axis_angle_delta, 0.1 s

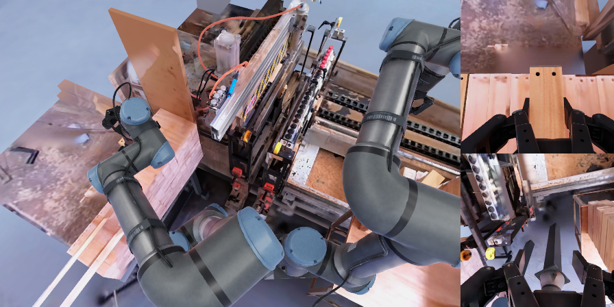R 378 -509 498, -8 23 -97, -64 -76 -13, 64. L 377 372 355, 22 37 -91, 86 -51 0, 43. Camera -132 11 1172, 49 0 -87, -4 -100 -2

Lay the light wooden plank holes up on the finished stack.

right position: 0.0 0.0 0.0; gripper: 6.4
left position: 0.0 0.0 -1.0; rotation: -0.70 0.70 -0.10 0.2; gripper: 0.3
